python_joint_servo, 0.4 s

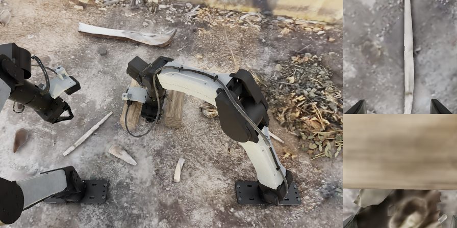R joints 52 130 108 -59 -6 -30, 281 76 41, 1 18 -98, 99 -13 -2, 71. L joints 14 70 65 -77 11 53, 213 329 163, 17 -15 -97, -64 -77 1, 47. Camera -80 -6 711, 46 1 -89, 1 -100 -1
right.servo_j([0.905, 2.276, 1.889, -1.032, -0.109, -0.525])
right.gripper.move(0.071)
left.servo_j([0.238, 1.222, 1.126, -1.339, 0.190, 0.919])
left.gripper.move(0.047)

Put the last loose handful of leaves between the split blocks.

right.servo_j([0.894, 2.221, 2.136, -1.330, -0.086, -0.416])
right.gripper.move(0.072)
left.gripper.move(0.046)
